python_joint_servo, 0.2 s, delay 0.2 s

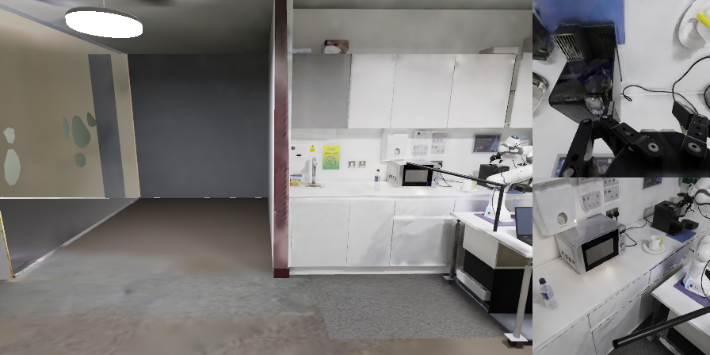R joints 19 -61 -44 -145 -34 129 -5, -222 -396 295, -2 -59 -81, 100 -2 -1, 87. Camera 2028 2629 789, 2 -98 -21, -100 -2 0
arm.servo_j([0.334, -1.063, -0.768, -2.534, -0.596, 2.254, -0.082])
arm.gripper.move(0.087)

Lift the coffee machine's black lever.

arm.servo_j([0.396, -1.018, -0.914, -2.399, -0.595, 2.292, -0.214])
arm.gripper.move(0.088)
